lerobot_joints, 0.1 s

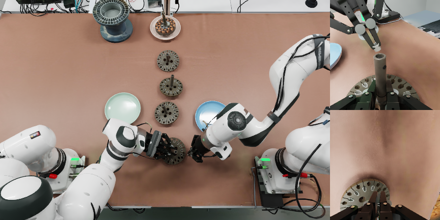R joints -23 57 82 -156 -90 145 -135, 33 -100 99, -19 32 -93, -98 -1 20, 8. L joints 32 -48 -120 -149 -152 111 146, 52 -19 56, -24 -83 -51, -92 36 -15, 18. Camera -93 25 1043, 34 0 -94, 0 -100 0
{"right_j1.pos": -23.2, "right_j2.pos": 56.9, "right_j3.pos": 81.8, "right_j4.pos": -156.0, "right_j5.pos": -89.8, "right_j6.pos": 144.8, "right_j7.pos": -135.0, "right_grip.pos": 9, "left_j1.pos": 31.9, "left_j2.pos": -48.2, "left_j3.pos": -120.0, "left_j4.pos": -149.0, "left_j5.pos": -152.4, "left_j6.pos": 111.0, "left_j7.pos": 145.6, "left_grip.pos": 20}

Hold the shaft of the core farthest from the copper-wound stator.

{"right_j1.pos": -15.4, "right_j2.pos": 53.6, "right_j3.pos": 80.9, "right_j4.pos": -155.1, "right_j5.pos": -107.8, "right_j6.pos": 143.9, "right_j7.pos": -123.5, "right_grip.pos": 0, "left_j1.pos": 31.9, "left_j2.pos": -48.2, "left_j3.pos": -120.0, "left_j4.pos": -149.0, "left_j5.pos": -152.4, "left_j6.pos": 111.0, "left_j7.pos": 145.6, "left_grip.pos": 0}
